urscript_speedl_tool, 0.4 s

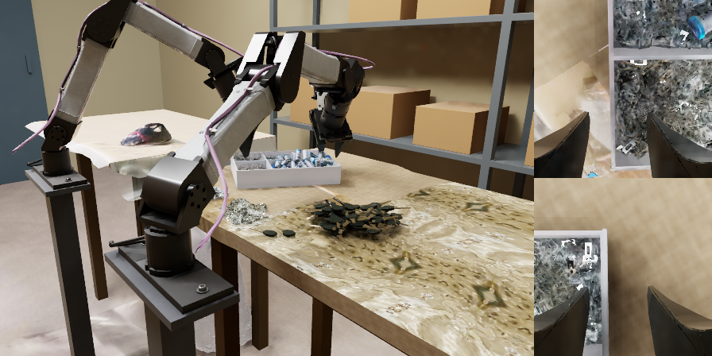R 158 262 1094, -7 71 70, 98 -6 17, 39. L -55 257 1098, 46 89 2, 15 -6 -99, 39. Camera 310, 0 29 96, 100 0 0

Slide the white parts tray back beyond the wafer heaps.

speedl(in_tool([0.000, 0.000, 0.000, 0.00, 0.00, 0.00]), a=5) # right
rq_move(141) # right
speedl(in_tool([0.001, 0.001, 0.000, 0.00, 0.01, 0.00]), a=5) # left
rq_move(141) # left
